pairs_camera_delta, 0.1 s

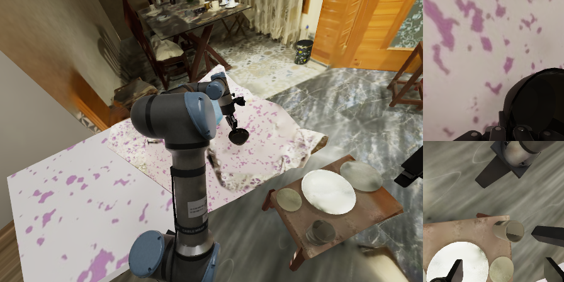R 451 91 380, -12 82 56, -95 8 -31, 87. L 133 -56 961, 33 85 41, 24 34 -91, 6. Camera 785, -20 -63 -75

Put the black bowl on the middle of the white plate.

R: position x=+0 y=+0 z=+0 grip=+1 | L: position x=+116 y=+30 z=-64 rotation rx=+1.5 ry=+3.0 rz=+4.3 grip=-6
